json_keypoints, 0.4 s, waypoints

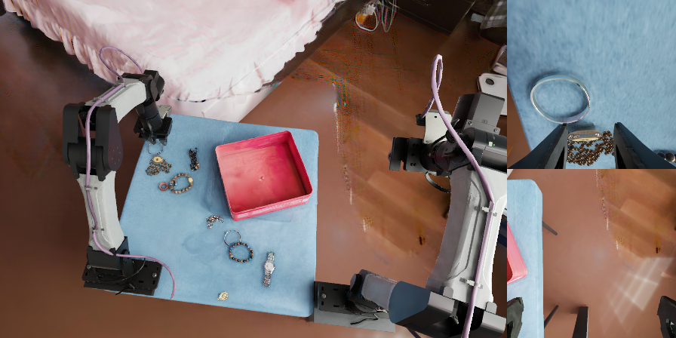R 278 -360 312, 47 -2 -88, -2 -100 1, 90. L 404 312 50, -7 -1 -100, 1 -100 0, 31. Camera -104 -30 908, 46 3 -89, 11 -99 2
{"right": {"points": [221.1, -358.1, 417.4, 278.7, -305.4, 311.0, 276.6, -414.9, 312.0]}, "left": {"points": [412.5, 312.3, 169.9, 404.2, 286.3, 50.3, 403.8, 337.1, 50.1]}}

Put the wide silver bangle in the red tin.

{"right": {"points": [221.1, -358.1, 417.4, 278.7, -305.3, 311.0, 276.5, -414.9, 312.0]}, "left": {"points": [410.6, 316.4, 170.1, 408.7, 291.1, 50.2, 408.8, 340.9, 50.0]}}
